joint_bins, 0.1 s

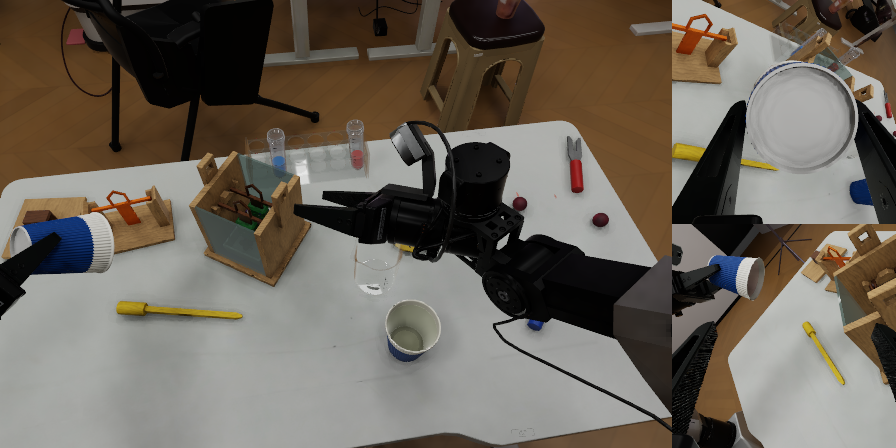R joints 28 109 -64 -34 36 36, 383 -18 258, 45 89 -11, 63 -40 -67, 94. L joints 14 87 -50 -12 -38 -28, 377 305 244, 85 -42 -30, -14 -75 65, 60. Camera 74 13 688, 54 -9 -84, -16 -99 0

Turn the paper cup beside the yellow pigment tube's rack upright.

134 134 128 108 127 144 254 122 127 134 109 128 109 157
